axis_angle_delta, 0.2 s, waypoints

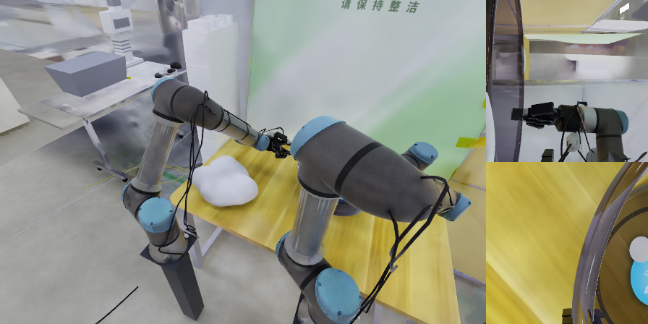R 469 -399 142, 14 15 -98, 65 73 21, 15. L 554 -23 232, -16 -98 14, 3 14 99, 46. Camera -330 -189 886, 69 33 -64, 43 -90 -1

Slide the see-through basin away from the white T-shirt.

right rotation: 0.05 0.02 1.00 0.6; gripper: 5.5
left position: 0.0 0.0 -0.1; rotation: 0.04 0.83 0.55 0.3; gripper: 6.0
